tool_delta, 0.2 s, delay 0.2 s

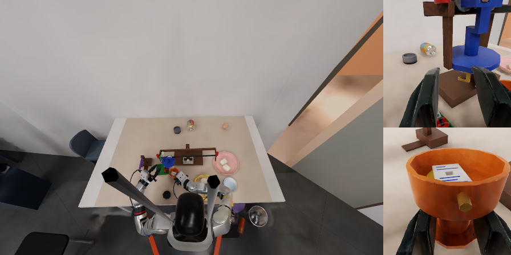R -115 1002 373, -71 38 59, 62 -6 78, 32. L -222 900 390, 59 -10 80, 80 -6 -59, 32. Camera 1077, 0 78 63, 100 0 0

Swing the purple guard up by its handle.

R490518507503488506468 L498458451534513512501
